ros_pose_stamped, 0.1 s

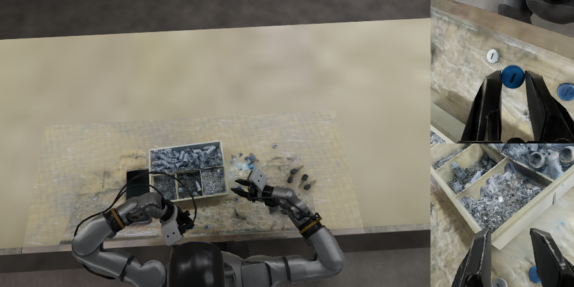R 255 -111 67, 37 80 -47, 80 -53 -28, 30. L 139 48 60, -33 -54 -77, -38 83 -42, 17. Camera 76 -38 951, 35 -1 -94, -7 -100 -1
right_pose: {position: {x: 0.2553, y: -0.1114, z: 0.0673}, orientation: {x: -0.787, y: -0.341, z: -0.382, w: 0.345}}
right_gripper: {position: 0.0300}
left_pose: {position: {x: 0.1394, y: 0.0484, z: 0.0597}, orientation: {x: 0.142, y: -0.931, z: 0.259, w: 0.215}}
left_gripper: {position: 0.0168}

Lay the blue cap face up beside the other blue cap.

right_pose: {position: {x: 0.2580, y: -0.1219, z: 0.0496}, orientation: {x: -0.832, y: -0.350, z: -0.337, w: 0.269}}
right_gripper: {position: 0.0312}
left_pose: {position: {x: 0.1401, y: 0.0548, z: 0.0426}, orientation: {x: 0.169, y: -0.952, z: 0.162, w: 0.198}}
left_gripper: {position: 0.0023}
